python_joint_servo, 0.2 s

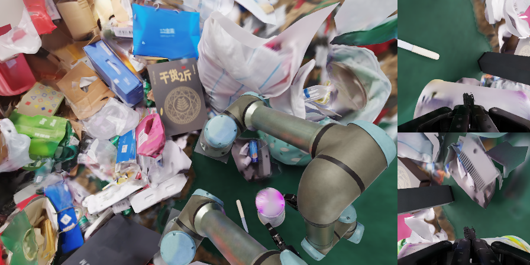R joints 241 -49 102 -95 -104 88, -374 -89 236, 74 -14 -65, -61 28 -75, 1. L joints -104 -61 121 -107 -68 -77, -351 59 263, 53 -52 -67, 59 -35 73, 0. Camera 12 -14 1308, 8 -21 -98, -94 -35 0
right.servo_j([4.208, -0.848, 1.774, -1.665, -1.810, 1.536])
right.gripper.move(0.001)
left.servo_j([-1.817, -1.064, 2.106, -1.864, -1.186, -1.345])
left.gripper.move(0.000)

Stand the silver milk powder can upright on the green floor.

right.servo_j([4.219, -0.790, 1.711, -1.618, -1.827, 1.535])
right.gripper.move(0.000)
left.servo_j([-1.811, -0.987, 2.038, -1.812, -1.175, -1.362])
